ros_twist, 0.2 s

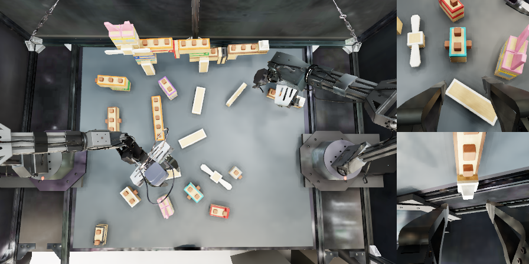R 209 -354 71, -21 -58 -79, 94 -35 1, 48. L -54 73 66, -50 -59 -63, -76 66 -1, 48. Camera 0 0 850, 11 -2 -99, 0 -100 2

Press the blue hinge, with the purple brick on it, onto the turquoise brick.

right_twist: {linear: {x: -0.013, y: 0.003, z: 0.037}, angular: {x: 0.05, y: -0.05, z: 0.03}}
right_gripper: {position: 0.049}
left_twist: {linear: {x: 0.000, y: 0.000, z: 0.000}, angular: {x: 0.00, y: 0.00, z: 0.00}}
left_gripper: {position: 0.049}
